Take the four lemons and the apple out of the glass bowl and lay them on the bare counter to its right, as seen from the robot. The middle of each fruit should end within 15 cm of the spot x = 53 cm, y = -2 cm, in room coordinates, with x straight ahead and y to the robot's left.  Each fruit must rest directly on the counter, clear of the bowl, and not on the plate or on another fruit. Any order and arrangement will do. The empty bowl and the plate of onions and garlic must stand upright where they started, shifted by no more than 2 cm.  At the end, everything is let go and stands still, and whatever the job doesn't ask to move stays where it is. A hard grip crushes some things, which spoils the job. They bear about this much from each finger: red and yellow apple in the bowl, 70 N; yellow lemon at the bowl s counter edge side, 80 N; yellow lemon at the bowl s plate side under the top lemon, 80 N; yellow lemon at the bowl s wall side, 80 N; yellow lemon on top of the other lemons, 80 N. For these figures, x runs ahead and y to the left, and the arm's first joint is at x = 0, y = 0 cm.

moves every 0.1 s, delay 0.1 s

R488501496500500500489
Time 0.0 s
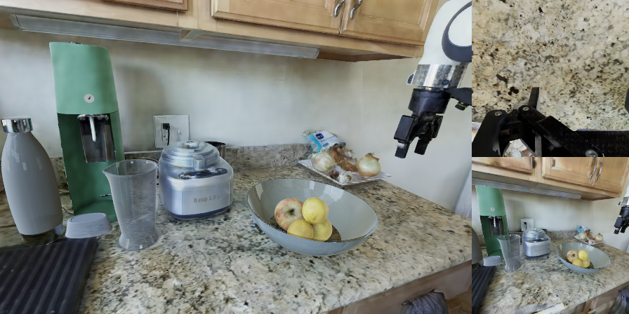C519 R614543393498600503411500454088e657429290

R476502491500500500489
R463503487499500500491
R455504484
R455503486
R453503488
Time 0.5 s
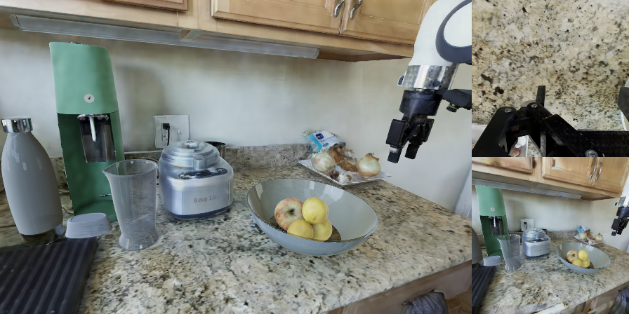C519 R603544387499600502412500452077e656429290

R453503490
R454503491
R453504490499502500500
R452504490
R453504491
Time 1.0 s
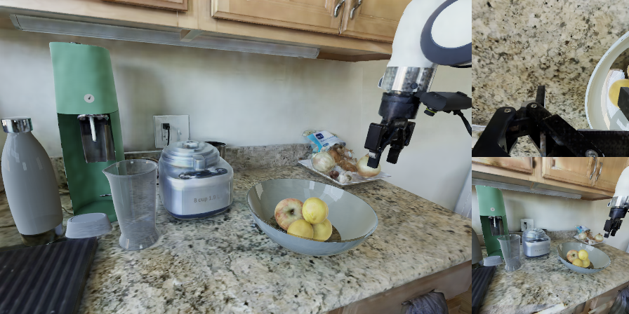C519 R589546382500600502413501452077e652429293

R453505490
R452506490
R454506491
R453508491
R454509492499501500500
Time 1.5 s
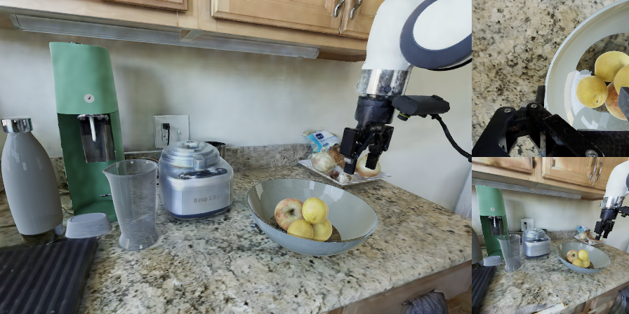C519 R572548376499600501412500452077e647430297

R456509493
R468506498
R473506500
R477505502
R478505501
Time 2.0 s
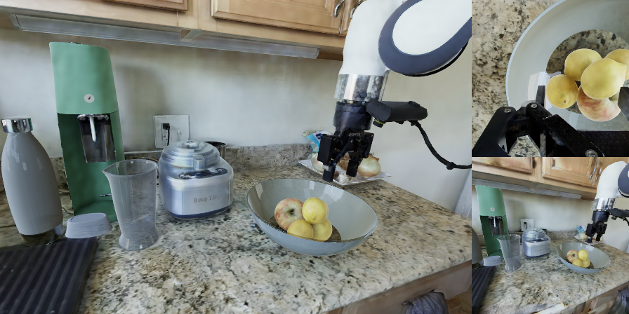C519 R560551372499600499412498452077e642432303

R479505501
R484503502
R486503503
R488502504
R488502504
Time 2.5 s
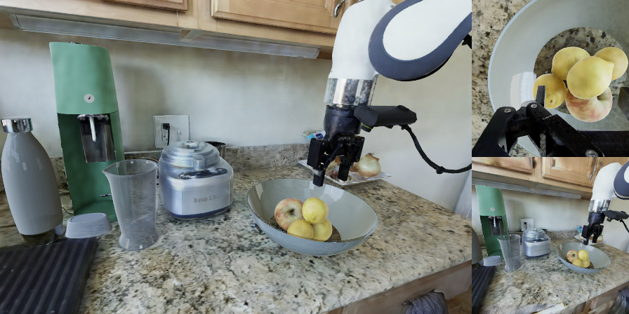C519 R555553370499600499412498452077e639433305

R487502503
R489502503
R489502503
R490502503501501498500
R491501504
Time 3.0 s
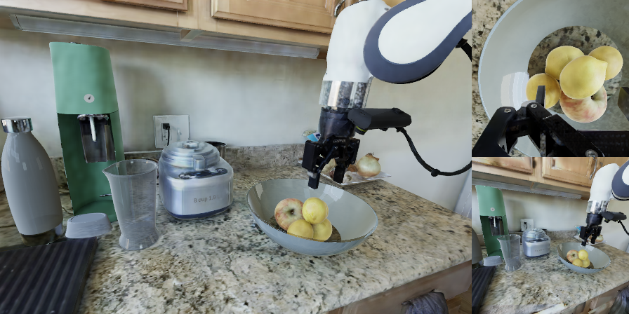C519 R552555369499600499412498452077e638433307

R493500505
R495499505
R497498505
R498498504
R499498503
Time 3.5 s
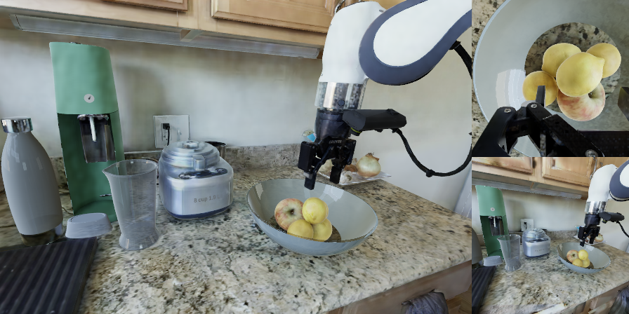C519 R550555370499600499412499452077e637434308

hold
hold
hold
hold
hold
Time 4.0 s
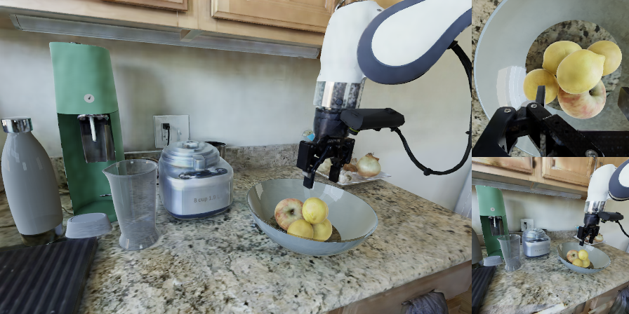C519 R550555370500600500412500452077e636434308

hold
hold
hold
hold
R497509498
R493517496
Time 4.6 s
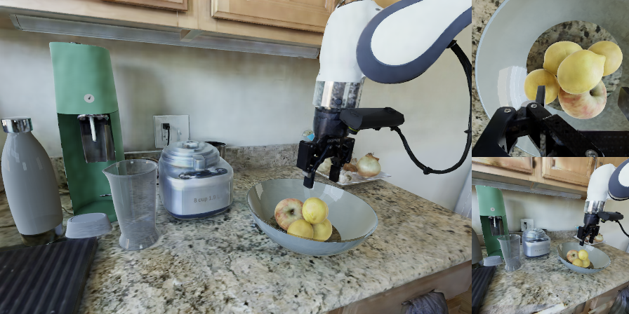C519 R550555370501600499412501453077e636435309

R493526497
R493532499
R494534501
R496531502
R498526502
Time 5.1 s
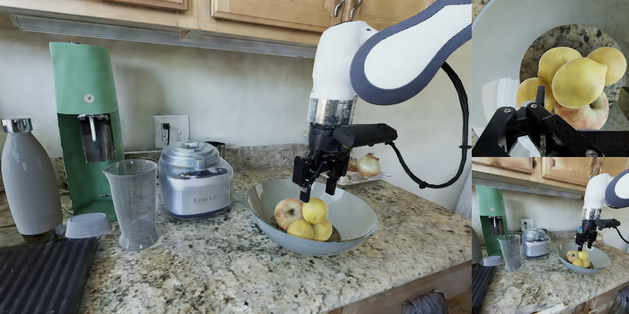C519 R549564369502600499412501452077e633436313

R499520501
R499516501502500503500
R500513501502500503500
R501511501
R502510501
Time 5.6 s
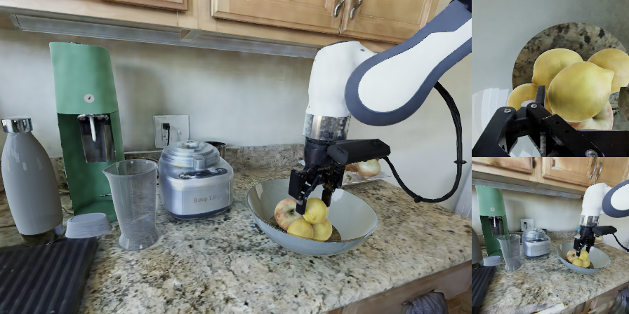C519 R548570369502600498412501452077e630439316

R503511501
R503508501
R504507501
R504506501
R504505501
